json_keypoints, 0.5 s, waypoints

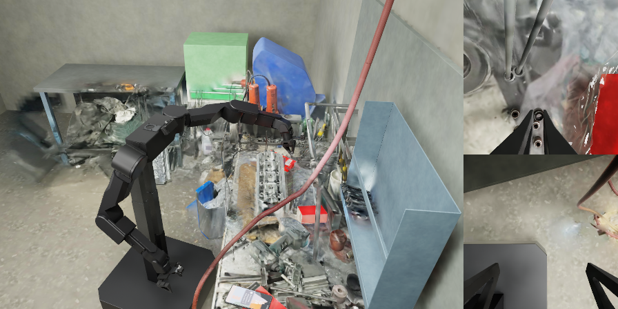R 313 -271 -328, 44 0 -90, 0 -100 0, 99. L 687 537 50, 36 -20 -91, -11 -98 17, 11. Base. Camera 980 -1190 1214, -30 77 -56, 93 36 0
{"right": {"points": [260.5, -271.0, -219.8, 313.4, -211.8, -327.8, 313.3, -331.1, -327.4]}, "left": {"points": [643.6, 560.9, 159.2, 685.4, 522.0, 52.5, 688.7, 552.2, 47.2]}, "base": [0.0, 0.0, 0.000]}

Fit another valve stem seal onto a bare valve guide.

{"right": {"points": [259.0, -270.9, -220.6, 313.0, -211.6, -328.0, 313.7, -330.9, -327.3]}, "left": {"points": [620.9, 542.1, 248.8, 666.4, 512.3, 141.0, 665.6, 538.0, 136.7]}, "base": [0.0, 0.0, -0.001]}
